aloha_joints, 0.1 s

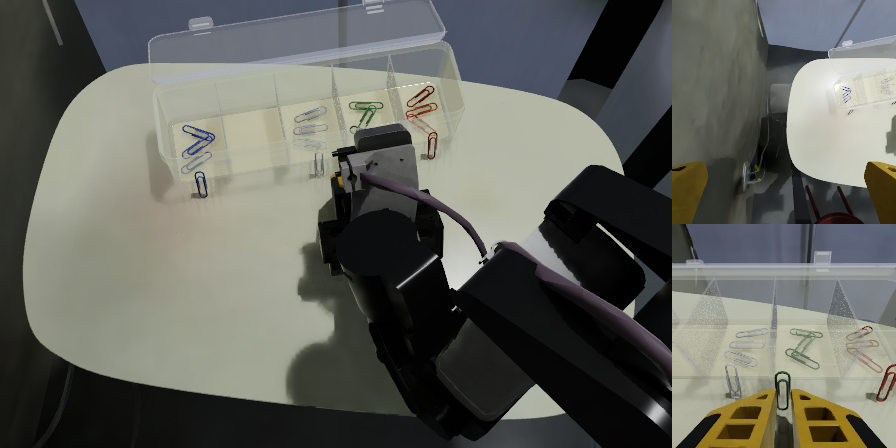R joints 44 112 23 64 31 11, 328 -24 32, 91 19 -37, 21 -98 3, 7. L joints 13 76 98 -85 6 11, 268 277 319, 48 1 -88, 1 -100 0, 94. Camera 11 9 704, 37 -1 -93, 2 -100 2
[0.232, 1.324, 1.715, -1.475, 0.104, 0.199, 1.00, 0.776, 1.961, 0.394, 1.123, 0.533, 0.195, 0.08]

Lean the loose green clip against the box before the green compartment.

[0.232, 1.324, 1.715, -1.475, 0.104, 0.199, 1.00, 0.775, 1.947, 0.386, 1.128, 0.546, 0.196, 0.04]
